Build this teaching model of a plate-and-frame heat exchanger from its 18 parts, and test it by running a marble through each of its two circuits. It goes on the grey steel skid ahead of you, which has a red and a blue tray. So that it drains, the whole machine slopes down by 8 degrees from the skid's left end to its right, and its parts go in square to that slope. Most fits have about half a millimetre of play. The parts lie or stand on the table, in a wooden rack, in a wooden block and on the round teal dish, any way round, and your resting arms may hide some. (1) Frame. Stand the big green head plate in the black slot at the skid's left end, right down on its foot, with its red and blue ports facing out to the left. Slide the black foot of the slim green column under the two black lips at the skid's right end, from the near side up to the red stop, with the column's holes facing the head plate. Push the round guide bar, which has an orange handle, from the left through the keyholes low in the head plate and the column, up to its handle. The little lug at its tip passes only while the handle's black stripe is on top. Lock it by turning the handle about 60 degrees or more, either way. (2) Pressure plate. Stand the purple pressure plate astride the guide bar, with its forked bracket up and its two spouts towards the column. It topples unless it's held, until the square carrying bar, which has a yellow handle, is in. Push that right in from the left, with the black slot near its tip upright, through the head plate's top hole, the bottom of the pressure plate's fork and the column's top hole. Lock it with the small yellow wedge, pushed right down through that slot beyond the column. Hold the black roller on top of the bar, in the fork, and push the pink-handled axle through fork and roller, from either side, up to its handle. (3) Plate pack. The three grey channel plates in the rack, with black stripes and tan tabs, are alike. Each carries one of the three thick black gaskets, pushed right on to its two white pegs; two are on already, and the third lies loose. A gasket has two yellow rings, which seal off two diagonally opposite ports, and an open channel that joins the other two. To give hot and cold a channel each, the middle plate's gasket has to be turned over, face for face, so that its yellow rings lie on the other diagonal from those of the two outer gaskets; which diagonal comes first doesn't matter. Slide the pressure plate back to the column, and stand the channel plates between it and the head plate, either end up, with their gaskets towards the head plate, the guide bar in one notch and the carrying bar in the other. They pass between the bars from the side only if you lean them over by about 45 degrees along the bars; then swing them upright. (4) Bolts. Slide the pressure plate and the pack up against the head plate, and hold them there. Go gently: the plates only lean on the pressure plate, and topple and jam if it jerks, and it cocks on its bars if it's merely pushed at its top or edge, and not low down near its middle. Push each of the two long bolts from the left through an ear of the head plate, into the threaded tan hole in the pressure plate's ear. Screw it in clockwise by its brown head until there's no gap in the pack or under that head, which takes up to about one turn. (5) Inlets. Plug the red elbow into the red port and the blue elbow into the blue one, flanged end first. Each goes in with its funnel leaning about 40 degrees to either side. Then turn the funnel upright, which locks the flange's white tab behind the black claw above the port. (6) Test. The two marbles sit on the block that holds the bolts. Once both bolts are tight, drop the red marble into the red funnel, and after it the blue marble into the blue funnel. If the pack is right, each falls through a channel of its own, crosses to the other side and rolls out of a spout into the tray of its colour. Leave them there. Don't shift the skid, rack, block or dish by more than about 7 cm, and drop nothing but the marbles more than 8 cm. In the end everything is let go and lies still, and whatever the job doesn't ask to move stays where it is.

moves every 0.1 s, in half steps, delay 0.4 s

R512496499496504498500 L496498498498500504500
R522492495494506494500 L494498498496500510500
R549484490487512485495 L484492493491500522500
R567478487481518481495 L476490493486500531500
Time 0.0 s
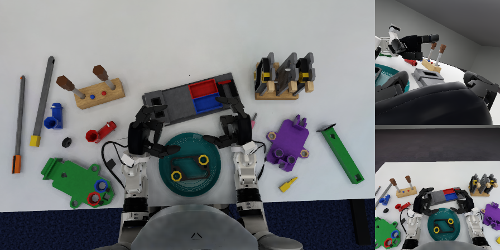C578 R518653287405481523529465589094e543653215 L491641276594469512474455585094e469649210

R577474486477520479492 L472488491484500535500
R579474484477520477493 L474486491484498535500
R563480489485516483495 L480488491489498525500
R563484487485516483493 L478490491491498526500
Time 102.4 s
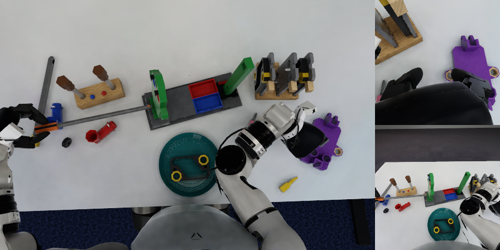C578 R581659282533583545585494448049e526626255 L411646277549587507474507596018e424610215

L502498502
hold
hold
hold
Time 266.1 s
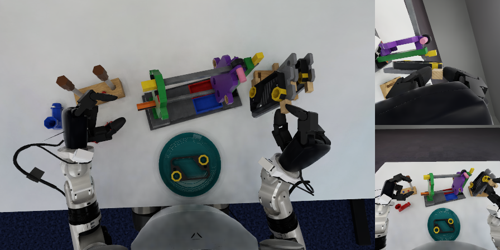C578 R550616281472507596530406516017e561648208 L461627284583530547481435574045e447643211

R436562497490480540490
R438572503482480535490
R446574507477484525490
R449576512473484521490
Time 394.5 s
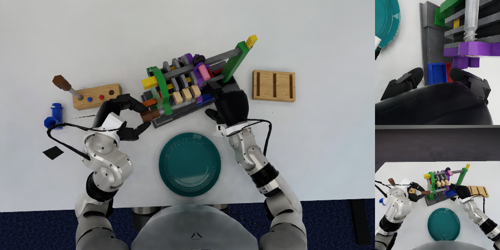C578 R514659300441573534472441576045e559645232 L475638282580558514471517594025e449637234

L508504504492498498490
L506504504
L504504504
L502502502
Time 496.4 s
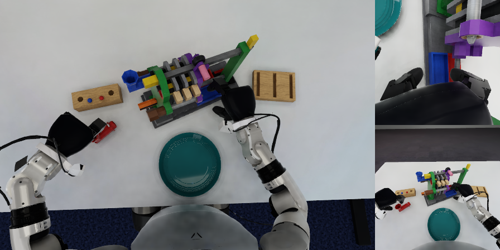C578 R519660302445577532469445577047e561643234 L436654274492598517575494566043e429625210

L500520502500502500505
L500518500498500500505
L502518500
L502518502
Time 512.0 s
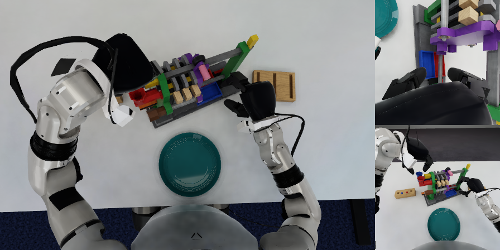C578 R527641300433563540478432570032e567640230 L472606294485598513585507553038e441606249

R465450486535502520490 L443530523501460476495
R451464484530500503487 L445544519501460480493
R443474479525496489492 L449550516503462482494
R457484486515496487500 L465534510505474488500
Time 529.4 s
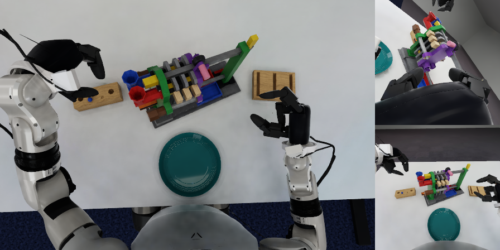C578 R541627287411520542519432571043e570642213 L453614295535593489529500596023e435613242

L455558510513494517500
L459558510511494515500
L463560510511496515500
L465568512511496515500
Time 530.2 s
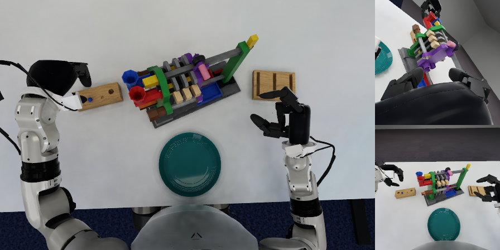C578 R541627287411520542519432571043e570642213 L438635298516599505524491597023e433621233

L482534501504498506500
L484530499
L488522499502498504500
L490520500
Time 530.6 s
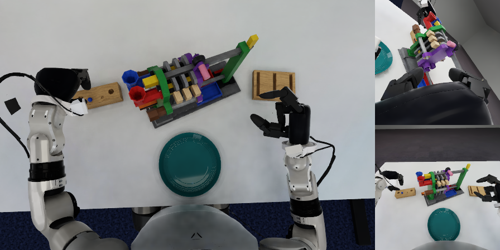C578 R541627287411520542519432571044e570642213 L434645300508599511523487596023e434624231

L490518500502498502500
L490520500
L490518500502498502500
L492518498
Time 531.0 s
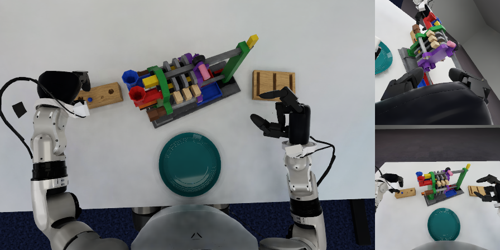C578 R541627287411520542519432571044e570642213 L432650300505599513523486596023e434625231

L494510498
L494506498
L496504496
L496504498
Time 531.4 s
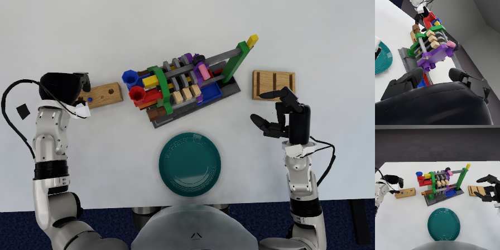C578 R541627287411520542519432571044e570642213 L431652301504599514522485596023e435626231

hold
L498502498
hold
hold
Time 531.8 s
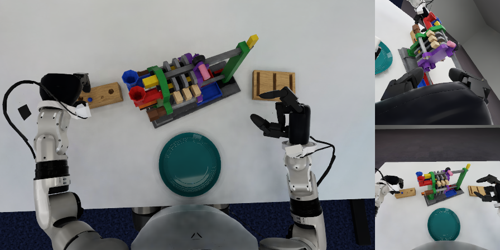C578 R541627287411520542519432571044e570642213 L430653301503599514522486596023e435626231

hold
hold
hold
L498504500
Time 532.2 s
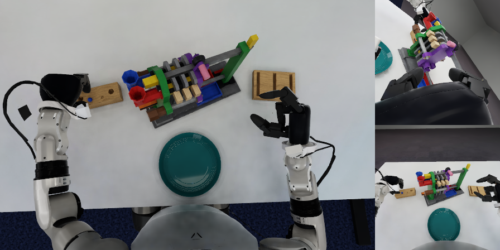C578 R541627287411520542519432571044e570642213 L430653301503599514522486596023e435626231

L498510502
L498516504
L500516502
L504514504
L502514504
L502518504
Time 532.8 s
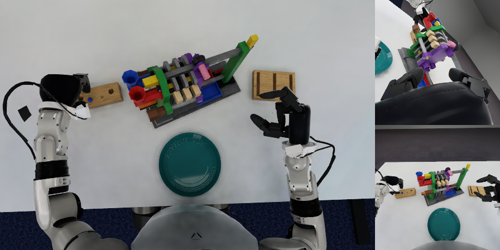C578 R541627287411520542519432571044e570642213 L430655301504599514521485597023e435626231

L502518504
L504514504
L504512502
L504512502
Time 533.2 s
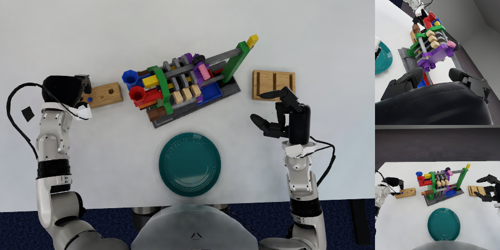C578 R541627287411520542519432571044e570642213 L430657301504599514521485597023e435627232

L502514502
L502514502
L504512502
L504508502
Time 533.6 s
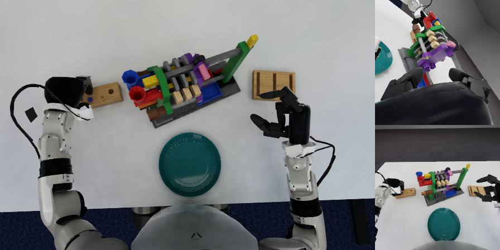C578 R541627287411520542519432571044e570642213 L430659301504599515521485597023e436627232

L504506502
L504504502
L504504502
L504504500
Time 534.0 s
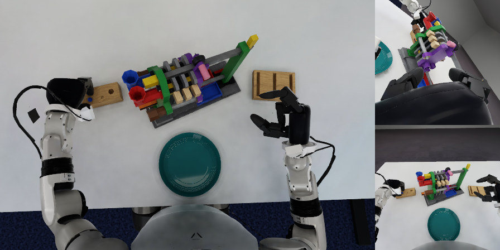C578 R541627287411520542519432571044e570642213 L430661301504599514521485597023e437628233

L504504500
L504504500
L500500500
L500500500500500500496
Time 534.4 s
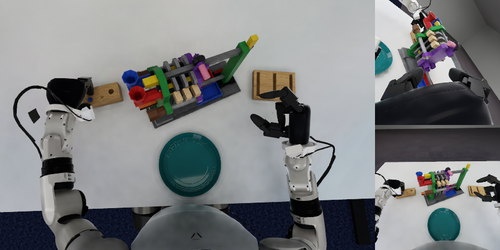C578 R541627287411520542519432571044e570642213 L430661301504599515521485596023e437628233

hold
hold
L500500500500500500494
L502502498500500500495
L502502498500500500489
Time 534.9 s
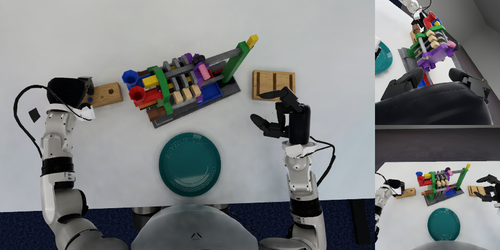C578 R541627287411520542519432571044e570642213 L430661302503599515522485596023e437627233

L502500498500500500490
L502498500500500500491
L500498500500500500494
L498498500500500500495
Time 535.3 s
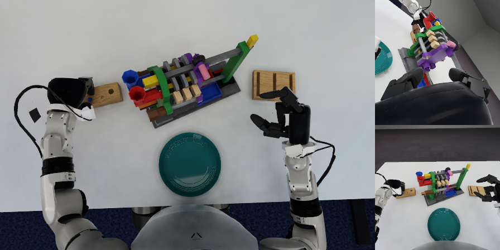C578 R541627287411520542519432571044e570642213 L430661301504599514522485596017e437628233

L498498500500500500495
L498498500500500500495
hold
hold
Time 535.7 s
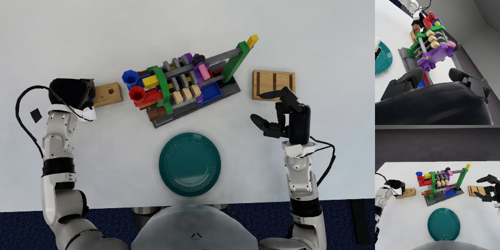C578 R541627287411520542519432571044e570642213 L430661301504599514523485596010e437628233

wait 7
L498492502
L500486502
L502470500
L506454502502500498514
L514432505498498498495
L524420505494498498493
L536402510494498498495
L544394510492498500495
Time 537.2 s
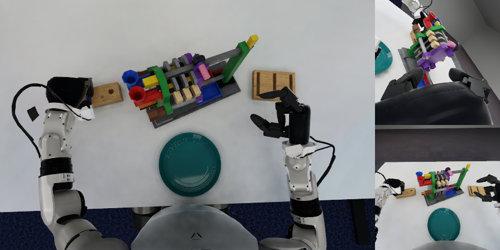C578 R541627287411520542519432571044e570642213 L430658301503599513523486596010e436627233

L548392508492502500495
L550396504492504502495
L556404501492510506495
L560408499492516508495
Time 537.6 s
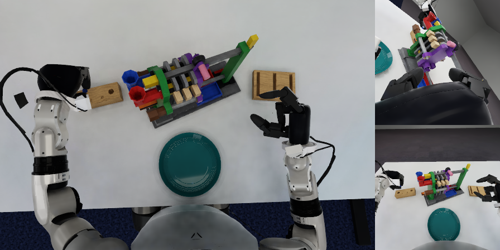C578 R541627287411520542519432571044e570642213 L434644303502600509522490597010e435623235

L568418495491522512495
L576426492491528512514
L583452488492528510495
L581476486490526506494
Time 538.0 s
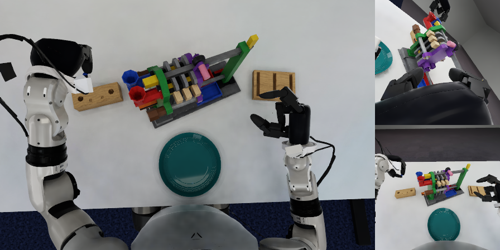C578 R541627287411520542519432571044e570642213 L443623304500600506526494596010e437615242

L571488487490520504495
L546492492494512502495
L538502494494508500495
L538510492494506498495
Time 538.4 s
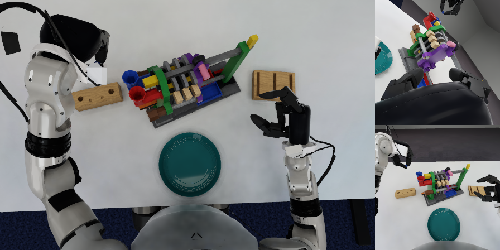C578 R541627287411520542519432571044e570642213 L456610303494600503541499591010e440608248

L540510494494508496495
L534506496496506496495
L522504497
L516508499
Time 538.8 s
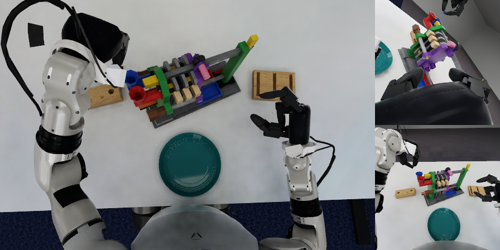C578 R541627287411520542519432571044e570642213 L464609302494600499547504588010e443607251

L512512499
L510516500
L510516500
L508516500
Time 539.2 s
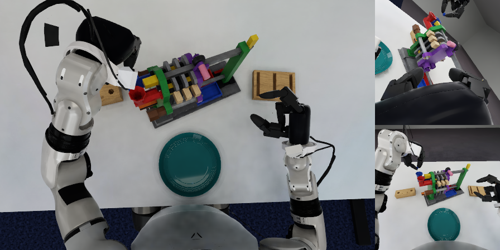C578 R541627287411520542519432571044e570642213 L468610301496600497549505587010e445608252

L508516500
L506510502
L506504502
L506502502
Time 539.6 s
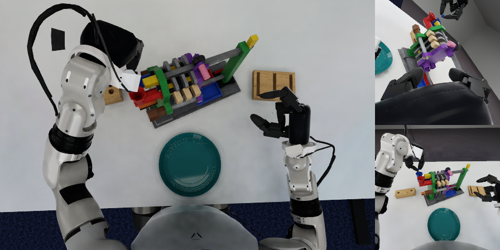C578 R541627287411520542519432571044e570642213 L469613301496600496550505587010e445609252

L506502502
L506504502
hold
hold
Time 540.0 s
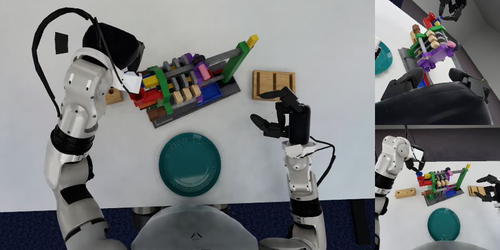C578 R541627287411520542519432571044e570642213 L469614301496600497550505587010e445610251

hold
hold
hold
L500500500498500500523
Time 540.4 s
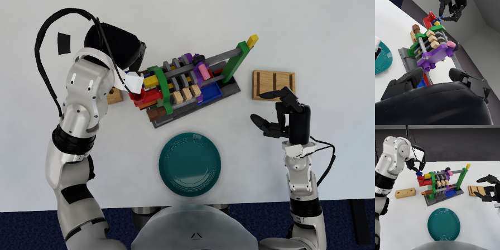C578 R541627287411520542519432571044e570642213 L470614301495600497550505586010e445611252

L500500500498500500523
L500500500498500500517
L502498498500502500512
L502498498500502500509
L502498498500502500508
L500496500500500500507
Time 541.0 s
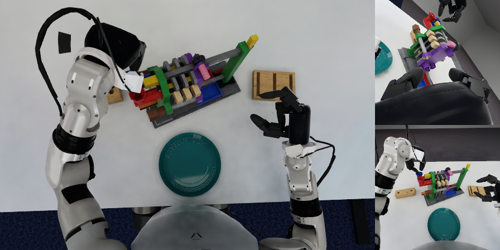C578 R541627287411520542519432571044e570642213 L470615301496600496550505587018e445611252

L500496500500500500506
L500498500500500500505
L500502500500500500505
L500500500500500500505
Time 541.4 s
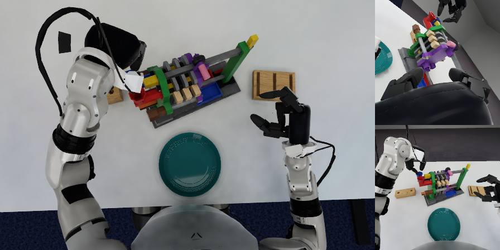C578 R541627287411520542519432571044e570642213 L470614301496600496550506587022e446611252

L500500500500500500505
L500502500500500500505
L500502500500500500505
L500500500500500500505
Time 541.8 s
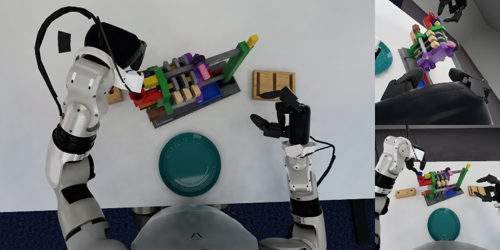C578 R541627287411520542519432571044e570642213 L470614301496600496550505587022e446610252

L500500500500500500505
L500500500500500500505
L500500500500500500505
L500500500500500500505
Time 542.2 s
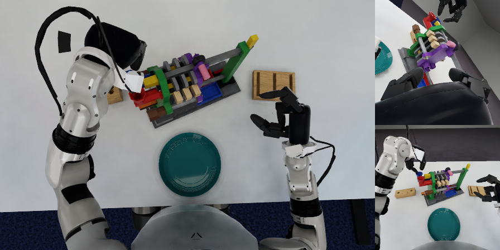C578 R541627287411520542519432571044e570642213 L470614301496600496550505587022e446610252

L500500500500500500505
L500502500500500500505
L500500500500500500505
L500500500500500500505
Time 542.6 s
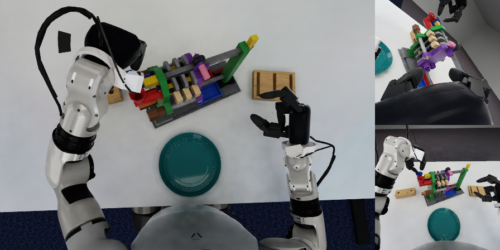C578 R541627287411520542519432571044e570642213 L470614301496600496550505587022e446610252

L500500500500500500505
L500500500500500500505
L500500500500500500505
L500500500500500500505
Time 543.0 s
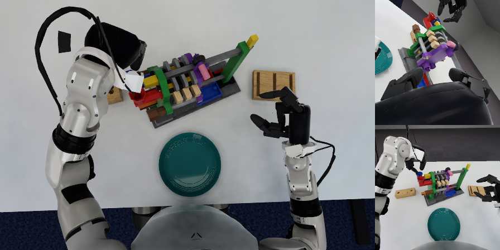C578 R541627287411520542519432571044e570642213 L470614301496600496550505587022e446610252

L500492500500500500505
L500484500500500500505
L498470498500500496505
L494462498502498494505
L482462495507498484507
L476470493511496477507
L468480490516498469509
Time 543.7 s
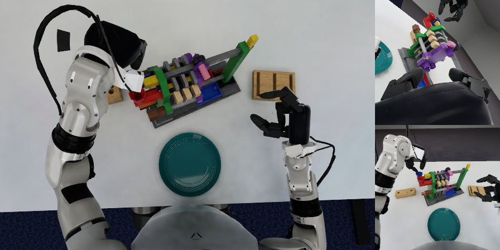C578 R541627287411520542519432571044e570642213 L470613301496600497550505586022e446610252

L469484488520498465508
L465488486522498461511
L465488484522500459510
L465492482522500459512
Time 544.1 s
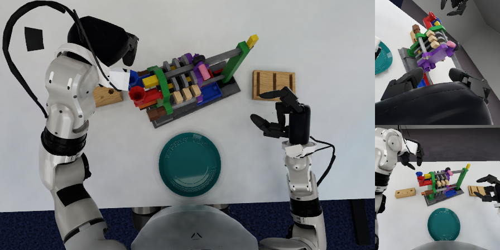C578 R541627287411520542519432571044e570642213 L467608300505600500549497587024e444609250

L467494480524502459510
L469502478524502459512
L473506477522502459511
L477512475520498459512
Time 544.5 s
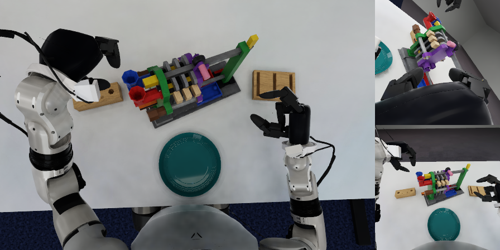C578 R541627287411520542519432571044e570642213 L460609297531594512544475586030e439617243

L481516473518496461511
L487520471516494461511
L491522472516494461510
L497524472514492461509
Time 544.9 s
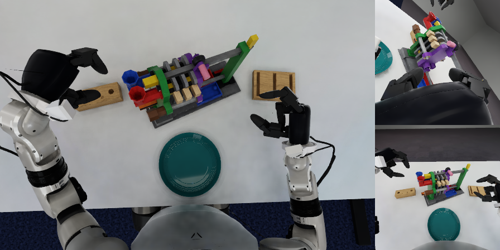C578 R541627287411520542519432571044e570642213 L455612294551583521535458583036e438625236

L499526470514490463507
L503524472512488465506
L505520474512488469506
L505514480509492476506
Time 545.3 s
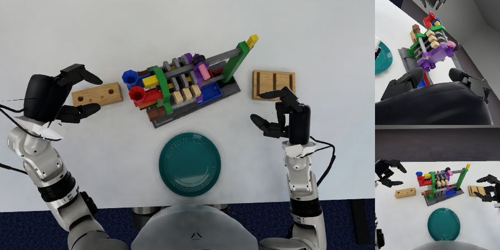C578 R541627287411520542519432571044e570642213 L453618289571563531516443581042e442636227

L507512482509494482505
L507510486507496484505
L509510486505496486505
L509510486505496486505
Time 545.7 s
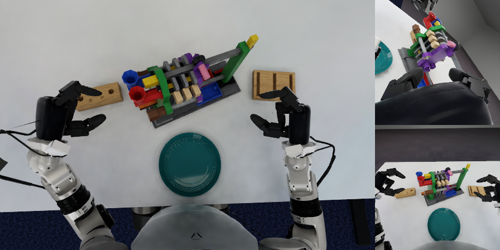C578 R541627287411520542519432571044e570642213 L453623285580545540496437578044e448643220

L509508488504498490505
L509506488504500490505
L509506488502498490505
L508506490502500492505
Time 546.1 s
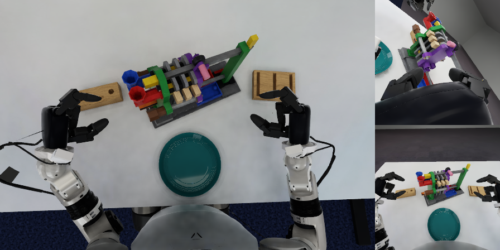C578 R541627287411520542519432571044e570642213 L453625283581537545487436576044e452645217

L508502494502502498505
L506500496500502500505
L506502496498502500505
L506504496498502500505
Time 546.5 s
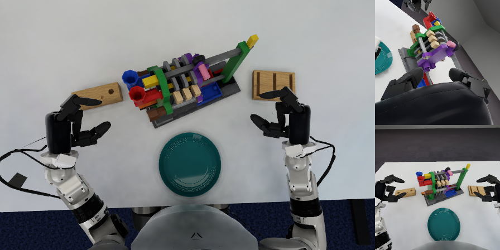C578 R541627287411520542519432571044e570642213 L453626282582531548481436574044e455647215

L506502496500504500505
L506502498500504500505
L506500498500504500505
L504502500500502500505
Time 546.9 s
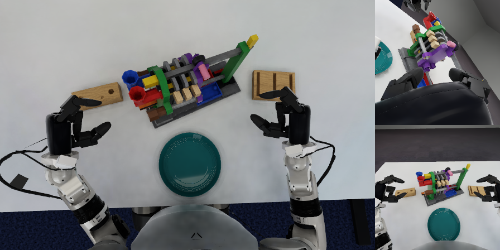C578 R541627287411520542519432571044e570642213 L453626281582530549480435574044e456647215

L502502500500500500505
L500502500500500500505
L500502500500500500505
L500500500500500500505
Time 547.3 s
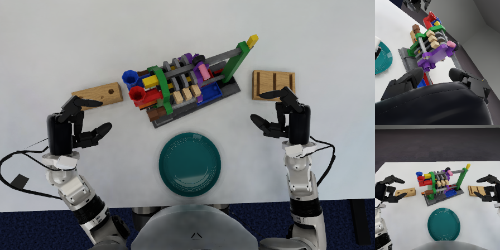C578 R541627287411520542519432571044e570642213 L454626281583530548481435574044e456647214

L500500500500500500505
L500500500500500500505
L500500500500500500505
L500500500500500500505
L500500500500500500505
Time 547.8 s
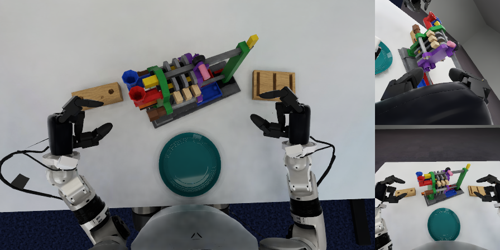C578 R541627287411520542519432571044e570642213 L454626281583530547481435574044e456647214

L500500500500500500505
L500500500500500500505
L500500500500500500505
L500500500500500500505
